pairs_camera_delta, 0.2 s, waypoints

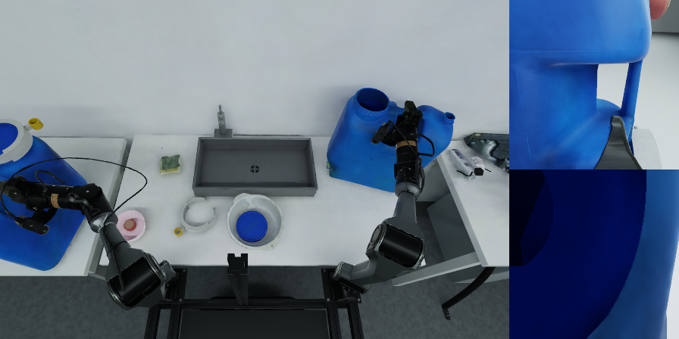R 476 -188 846, 21 -86 46, -1 -48 -88, 54. L -628 60 677, -100 -7 4, 0 -50 -87, 55. Camera 996, 2 -51 -86

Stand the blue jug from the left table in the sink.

R: position x=+4 y=+5 z=+10 rotation rx=-1.3 ry=-0.4 rz=+1.0 grip=+1 | L: position x=+0 y=+0 z=+0 grip=-1
